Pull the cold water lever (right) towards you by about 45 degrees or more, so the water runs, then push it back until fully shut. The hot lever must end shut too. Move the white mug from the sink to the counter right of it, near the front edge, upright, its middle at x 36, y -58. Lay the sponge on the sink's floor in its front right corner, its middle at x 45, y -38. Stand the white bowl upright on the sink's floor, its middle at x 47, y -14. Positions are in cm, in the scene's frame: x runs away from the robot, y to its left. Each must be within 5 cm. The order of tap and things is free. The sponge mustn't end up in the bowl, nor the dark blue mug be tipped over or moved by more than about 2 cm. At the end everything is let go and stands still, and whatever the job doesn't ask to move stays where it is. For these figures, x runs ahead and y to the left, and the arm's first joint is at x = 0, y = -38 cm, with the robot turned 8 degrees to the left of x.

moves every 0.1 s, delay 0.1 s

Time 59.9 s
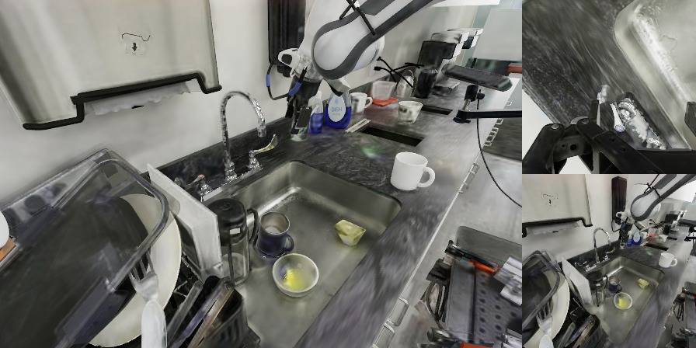C532 R517576434477595523512526404080e611474341

hold
hold
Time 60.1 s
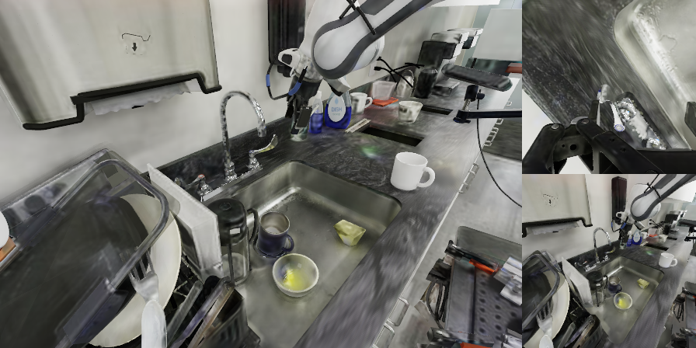C532 R517576434477595523512526404080e611474341

hold
hold
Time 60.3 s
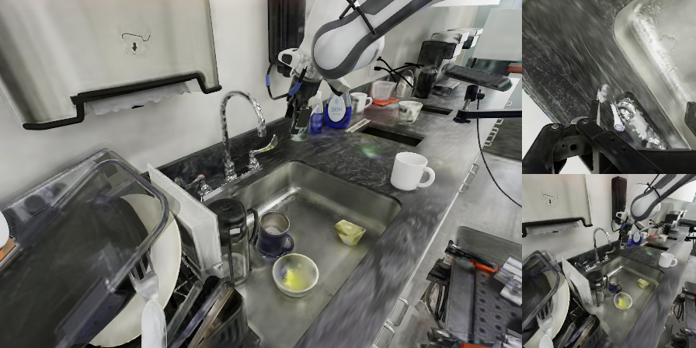C532 R517576434477595523513526404080e611474341

hold
hold
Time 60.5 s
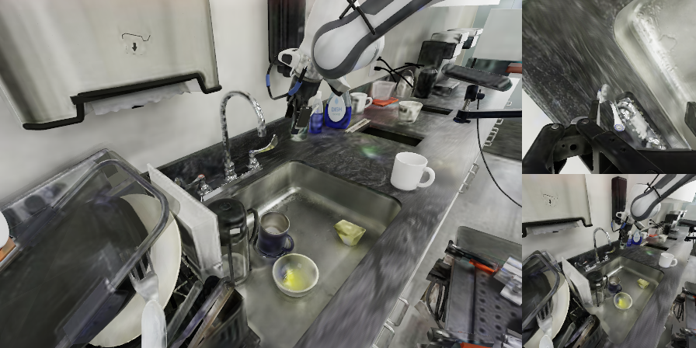C532 R517576434477595523513526404080e611474341

done
